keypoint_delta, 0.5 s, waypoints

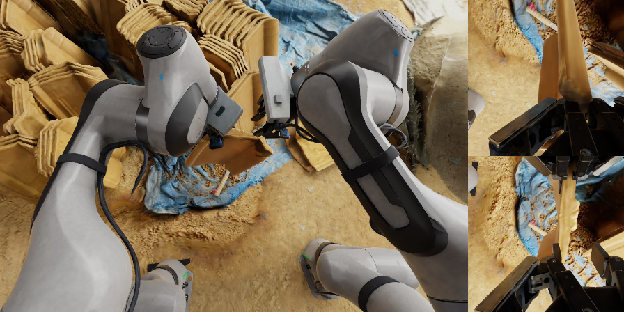R 62 555 259, -50 87 -5, -12 -1 99, 40. L -36 583 245, 17 99 1, -13 1 99, 9. Camera 1015, 0 95 30, 100 0 0

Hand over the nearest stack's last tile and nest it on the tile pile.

R466560486495499501502500511 L498499498502499494500499512
